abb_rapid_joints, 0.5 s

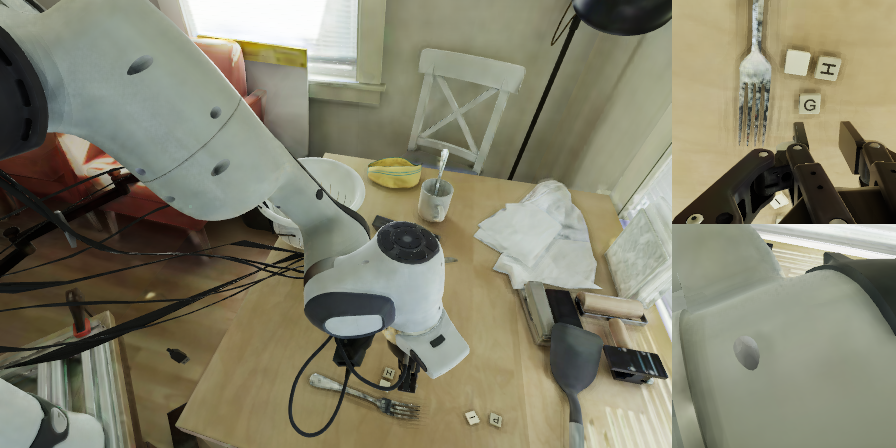R joints 6 29 -22 -124 17 159 18, 564 -185 54, 11 -10 -99, 71 70 1, 30. Camera 319 -344 683, 37 62 -70, 85 -52 -1
MoveAbsJ [5.8,29.5,-21.9,-124.3,16.9,158.6,17.6], vmax, fine, tool0;
g_MoveTo 29.9;

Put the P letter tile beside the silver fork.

MoveAbsJ [-4.2,39.9,-22.5,-97.4,18.4,136.1,17.6], vmax, fine, tool0;
g_MoveTo 35.0;
